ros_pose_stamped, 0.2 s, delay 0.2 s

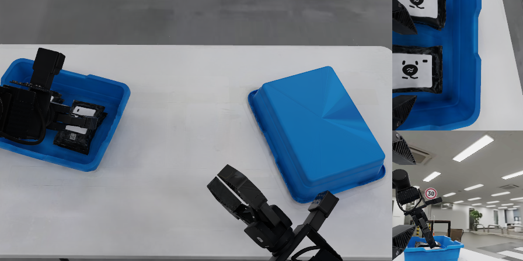R 377 -41 209, 64 74 21, 13 16 -98, 90. L 562 289 61, 46 -11 -88, -23 -97 0, 92. Camera 129 -21 845, 46 2 -89, 5 -100 0
right_pose: {position: {x: 0.3775, y: -0.0406, z: 0.2092}, orientation: {x: -0.588, y: 0.222, z: -0.268, w: 0.730}}
right_gripper: {position: 0.0896}
left_pose: {position: {x: 0.5617, y: 0.2887, z: 0.0613}, orientation: {x: 0.963, y: -0.115, z: 0.241, w: 0.028}}
left_gripper: {position: 0.0920}

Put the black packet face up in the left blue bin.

right_pose: {position: {x: 0.3776, y: -0.0404, z: 0.2092}, orientation: {x: -0.589, y: 0.223, z: -0.268, w: 0.729}}
right_gripper: {position: 0.0902}
left_pose: {position: {x: 0.5345, y: 0.3326, z: 0.1126}, orientation: {x: 0.962, y: -0.116, z: 0.244, w: 0.028}}
left_gripper: {position: 0.0918}
